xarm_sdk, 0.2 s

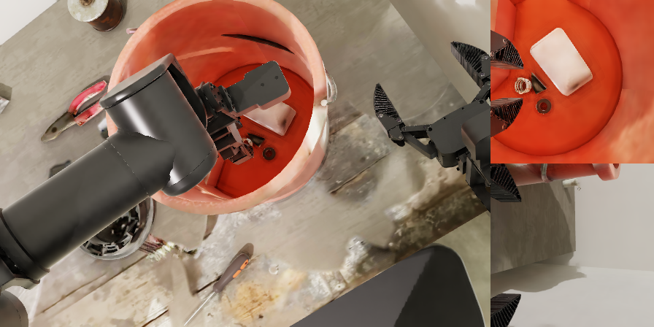R 477 -221 148, 95 15 -27, 16 -99 1, 105. L 482 67 63, 2 -2 -100, -99 -12 -2, 36. Camera 284 -104 855, 19 21 -96, -30 -92 -26
right.set_servo_cartesian([477.4, -220.6, 148.1, 178.6, -74.3, 10.7])
right.set_gripper_position(850)
left.set_servo_cartesian([481.8, 67.0, 63.4, -178.9, -1.5, -82.9])
left.set_gripper_position(290)

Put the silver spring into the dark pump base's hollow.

left.set_servo_cartesian([479.9, 67.6, 40.0, -179.2, -1.3, -82.9])
left.set_gripper_position(298)
